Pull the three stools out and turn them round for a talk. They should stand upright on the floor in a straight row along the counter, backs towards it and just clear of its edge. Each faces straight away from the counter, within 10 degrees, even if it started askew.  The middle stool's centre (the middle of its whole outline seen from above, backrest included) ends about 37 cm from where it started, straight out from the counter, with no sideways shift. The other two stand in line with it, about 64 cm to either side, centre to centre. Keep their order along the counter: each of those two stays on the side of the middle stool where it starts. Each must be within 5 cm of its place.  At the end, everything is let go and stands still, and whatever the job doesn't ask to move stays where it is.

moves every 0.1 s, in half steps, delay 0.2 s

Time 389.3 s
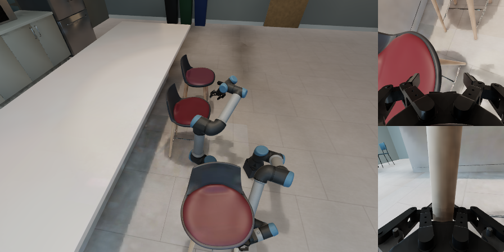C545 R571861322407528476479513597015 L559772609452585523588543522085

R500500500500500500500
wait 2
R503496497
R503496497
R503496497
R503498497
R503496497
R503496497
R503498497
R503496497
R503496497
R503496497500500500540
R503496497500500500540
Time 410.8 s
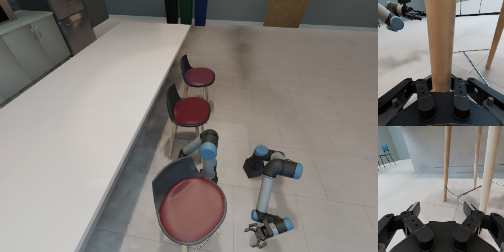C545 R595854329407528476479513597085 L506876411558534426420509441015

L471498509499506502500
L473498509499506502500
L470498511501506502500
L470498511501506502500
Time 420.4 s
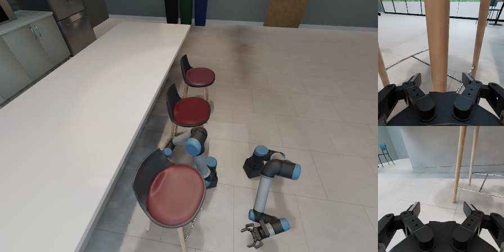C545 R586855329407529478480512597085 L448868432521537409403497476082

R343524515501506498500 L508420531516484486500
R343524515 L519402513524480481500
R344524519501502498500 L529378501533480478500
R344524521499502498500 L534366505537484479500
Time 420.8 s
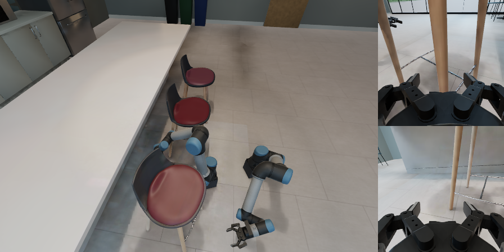C545 R557858331406530482485513598085 L448853441532543416406508468085

R345522523 L530362529538496483500
R343522523 L522364549535504486500
R343522523499496502500 L515374576532516490500
R345524523498494501500 L513382590529522493500
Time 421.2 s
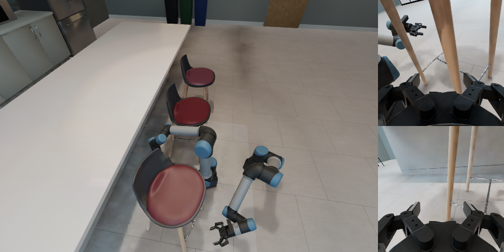C545 R532861334406530482486514598085 L453831444542555428409525466085

R364524520498492501500 L515392607526530495500
R384524517499492502500 L516398612524534496500
R418522512499494502500 L523404618521538497500
R440518509499494502500 L529408619521540499500
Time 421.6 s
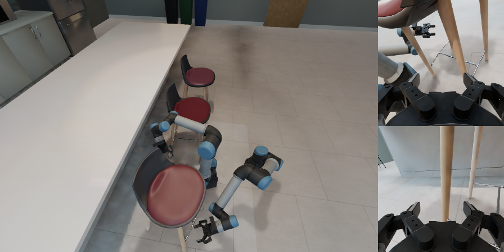C545 R506864338407529478482515597085 L456810461535565433407534485085

R470512504 L541414620519542499500
R484508504 L548416618519542497500
R497506503 L560420617518546496500
R497506503 L565420614518546496500
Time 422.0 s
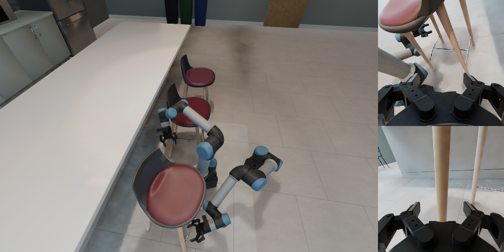C545 R496866339407528474478515596085 L462793482519574435407535513085

R498506501 L579426610518550496500
R498506501 L584428605518550496500
R498506501 L598432600516554496500
R498506501 L601434595516552496500
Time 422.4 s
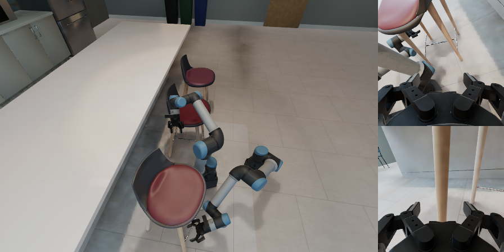C545 R496866339407528474478515596085 L474779502502581441417534544085

R498506501 L614442586516554494500
R499504502 L617446581514556493500
L628456573512558493500
L633462570512558495500
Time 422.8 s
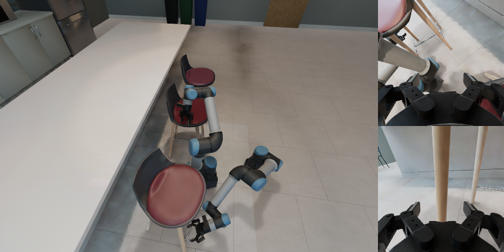C545 R496866339407528475478515596085 L493767519485586452438530572085

L638478563507556496500
L641488560504556499500
L641512554499554504500
L641528552498552508500
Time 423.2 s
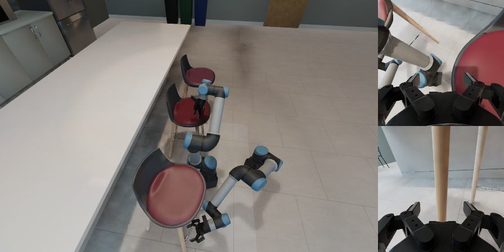C545 R496867339407528475478515596085 L517761532473590465469526591085

L632556547492548514500
L626572548491546520500
L608598545490542530500
L596610544491540535500
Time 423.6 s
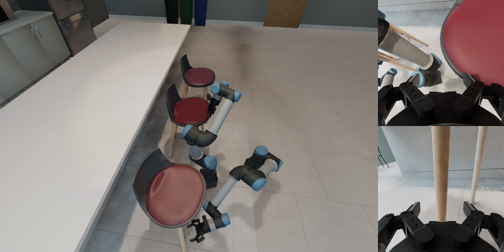C545 R496867339407528475478515596085 L542767541457587474498528596085

L573626544492536539500
L561632545491534541500
L539640548493532544500
L531642547493532544500
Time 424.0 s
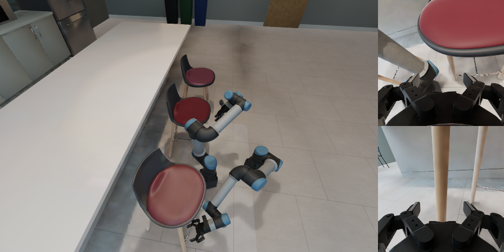C545 R496867339407528475478515596085 L558787549434573483515535592085

L512644549495532542500
L504644549495532542500
L487644548496532540500
L480642546494532540500
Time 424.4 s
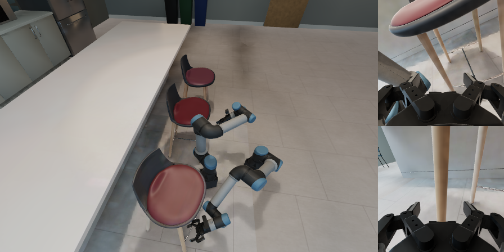C545 R496867339407528475478515596085 L562813558414552496522544587085

L464640542494532540500
L456638540492534539500
L443634537490536537500
L435632535490536537500
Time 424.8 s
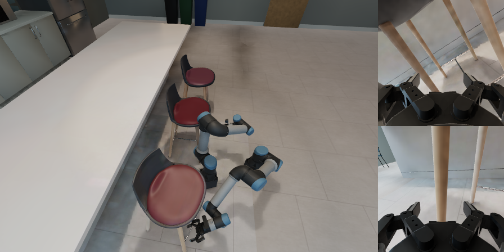C545 R496867339407528475478515596085 L557839566405529513527553580085

L421626527488538536500
L413622523486538536500
L416598513484534531500
L423582509485530527500
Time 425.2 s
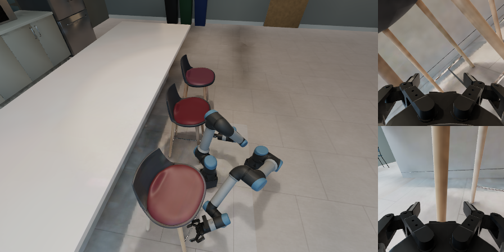C545 R496867339407528475478515596085 L544863572407508535531565569085

L441554503489522518500
L454540500493516513500
L478518498497508505500
L488508497
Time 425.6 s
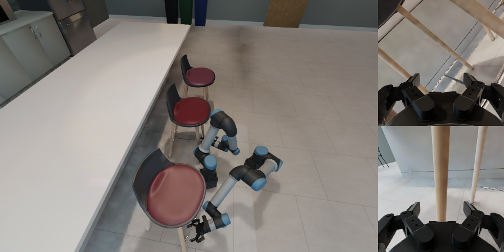C545 R496867339407528475478515596085 L531876574414498551532575558085

L498502499
hold
hold
hold
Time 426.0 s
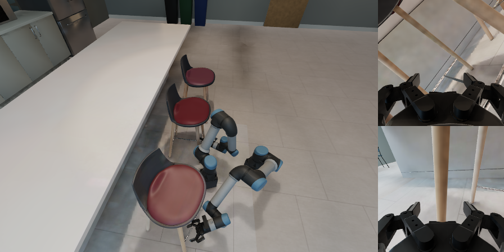C545 R496867339407528475478515596085 L529878574415497553532576556085

hold
R483504495
R465508491
R440516484
R430522482500502500500
R427524481
R434524483
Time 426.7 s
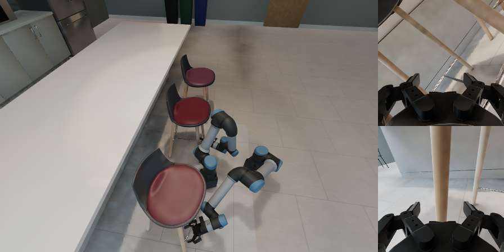C545 R489868337407528475478515596085 L529878574415497553532576556085

R448520486501500498485
R459520489501500498485
R473514493500500500472
R483512495500500500485
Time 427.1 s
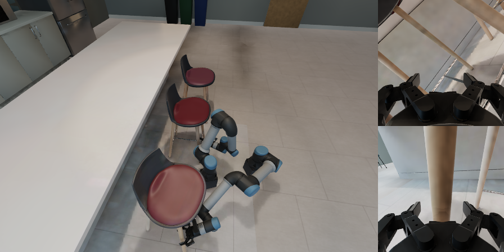C545 R477871334407528476479515597076 L529878574415497553532576556085

R493508496500500500460
R497506497501500498460
R499504498500500500460
R500504500500500500472
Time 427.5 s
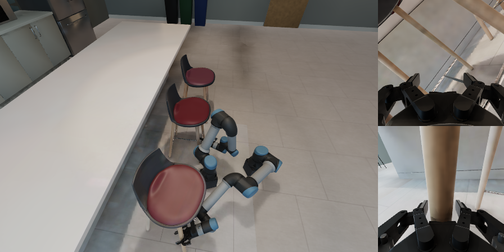C545 R474872334407528476479515597049 L529878574415497553532576556085

R502502501500500500487
hold
hold
hold
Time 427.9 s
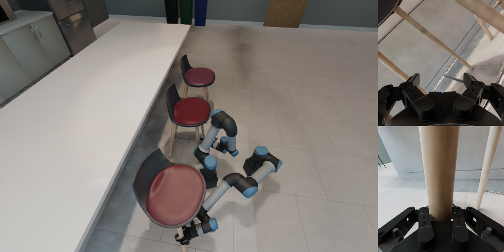C545 R474873334407528476479515597015 L529878574415497553532576556085

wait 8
R499498502
R498500506
R497500510
R496498514
R495496517
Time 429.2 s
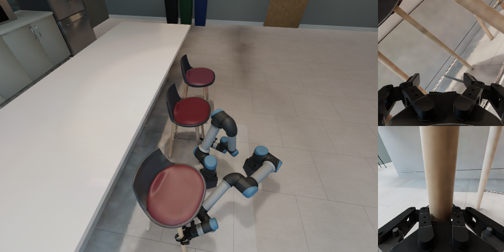C545 R475873334407528476479515597015 L529878574415497553532576556085

R493496519
R490496522
R490496524500504500500
R488496528
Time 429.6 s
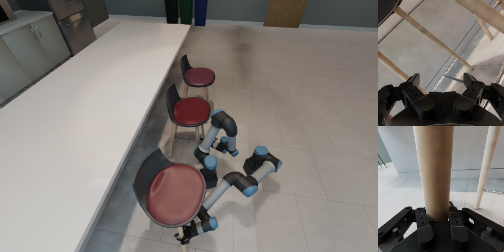C545 R475873336407528475479516596015 L529878574415497553532576556085

R486496531
R485496535502506501500
R484496537502506501500
R483496539502508501500
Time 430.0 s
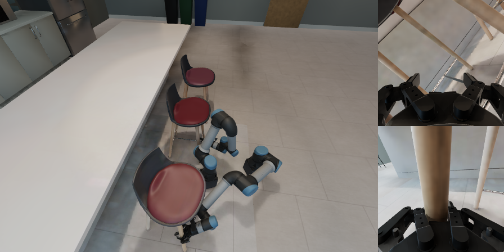C545 R474873338407528476479516597015 L529878574415497553532576556085

R481496541500508500500
R481496542500508500500
R482496545500508500500
R482498545502510499500
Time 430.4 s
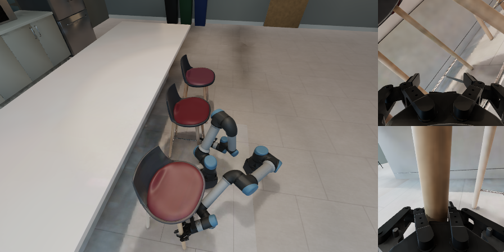C545 R473873341407529478482516597015 L529878574415497553532576556085

R482498545502512499500
R484498545502512499500
R485498548501512498500
R485500548501512498500
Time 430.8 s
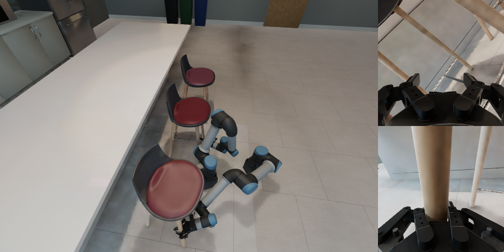C545 R472873346406529482486515598015 L529878574415497553532576556085

R485500548501512498500
R486498546502512501500
R488498546502512499500
R488500544502512499500
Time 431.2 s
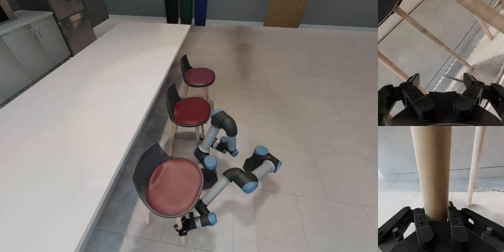C545 R472873351406530487491515598015 L529878574415497553532576556085

R490500545502512499500
R490498545502512499500
R492498546502512499500
R493500544501510498500
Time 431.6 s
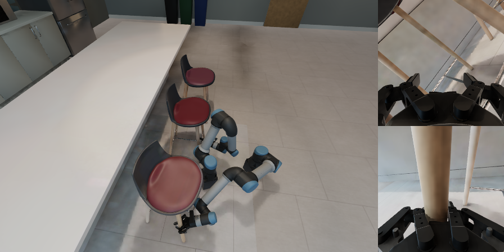C545 R472873356405531492496514599015 L529878574415497553532576556085

R493500542501510498500
R495500542501510498500
R495498542502512499500
R495498542502512499500
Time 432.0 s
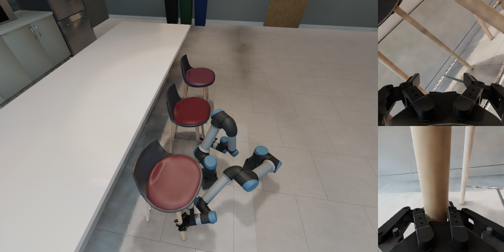C545 R472873360405532496501514599015 L529878574415497553532576556085

R496498540502512499500
R498500539502510499500
R498500539502510499500
R500500539502510499500
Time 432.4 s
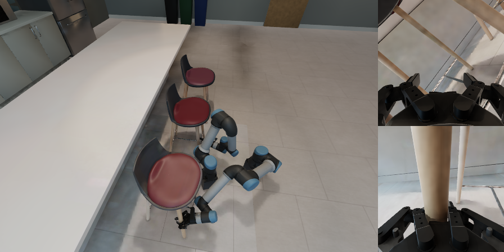C545 R473873364406533501506514599015 L529878574415497553532576556085

R500498539501510498500
R500496537501510498500
R500498537502510499500
R500498537502510499500
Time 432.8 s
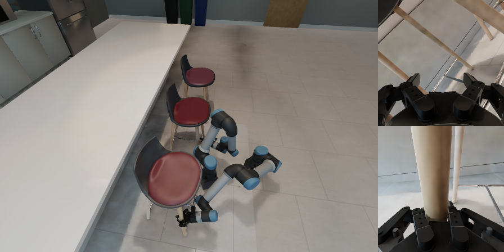C545 R474873368406534505510513599015 L529878574415497553532576556085

R500498537502510499500
R503498536501508498500
R503498536502508499500
R503496536502508499500
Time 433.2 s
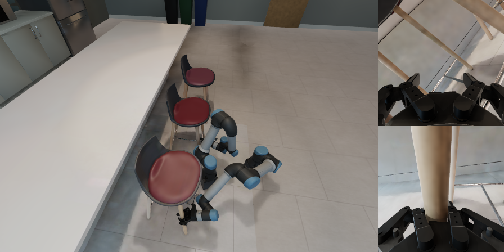C545 R476873372407535510515512598015 L529878574415497553532576556085

R503496536502510499500
R505498535502510499500
R505498535502510499500
R505498535502508499500
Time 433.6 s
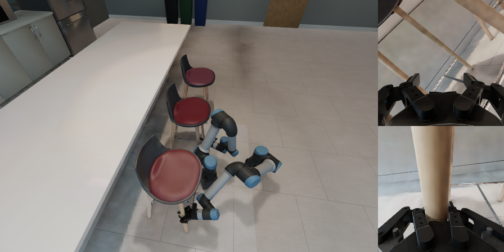C545 R477873375407535513518512598015 L529878574415497553532576556085

R506496533501508498500
R506498533501508498500
R506496533502508499500
R503496528502506501500
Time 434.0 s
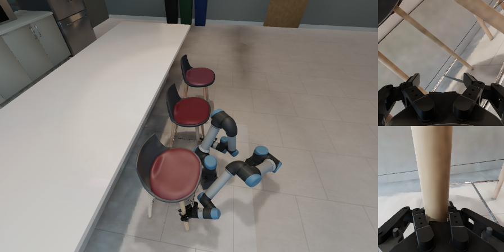C545 R479873379408536517522511597015 L529878574415497553532576556085

R504496526502506501500
R504498526500506500500
R504498526502506499500
R504498526502506499500
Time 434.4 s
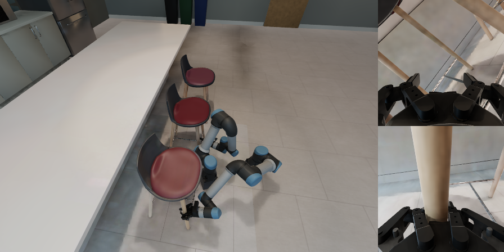C545 R481873382409536519525510596015 L529878574415497553532576556085

R502498525502506499500
R504498526500506500500
R503498521
R502498523502506501500
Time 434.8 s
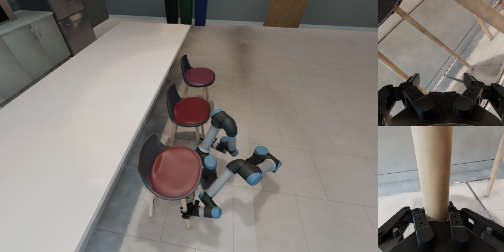C545 R482873384410537521527510596015 L529878574415497553532576556085

R501498521
R501496521
R501496519
R501496519501504498500
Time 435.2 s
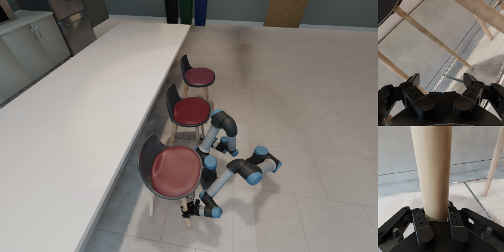C545 R483873385410537523528510595015 L529878574415497553532576556085

R501498519
R500498516
R498496516
R498496516502504501500
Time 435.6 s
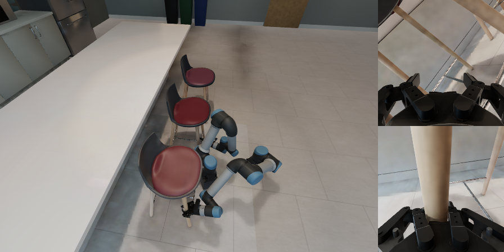C545 R484873386410538524529510595015 L529878574415497553532576556085

R499496518
R499496518
R500496516
R500498516502504501500
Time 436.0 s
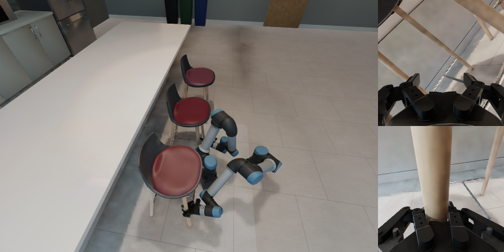C545 R484873387411537525530509595015 L529878574415497553532576556085

R500498516
R500498516
R500498516501504498500
R500498516
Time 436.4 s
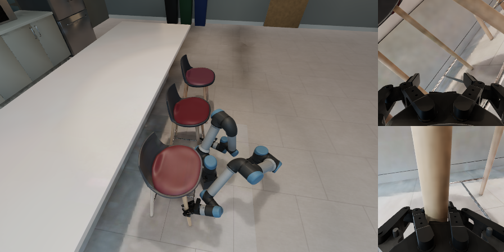C545 R484873388411537525531509595015 L529878574415497553532576556085

R498498514
R499498512
R497500512
R497498512
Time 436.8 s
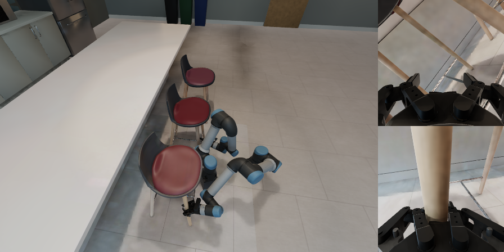C545 R485873389411538526531509595015 L529878574415497553532576556085

R500500500500500500500
hold
hold
R499500504
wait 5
R499500502500500500540
R499500502500500500540
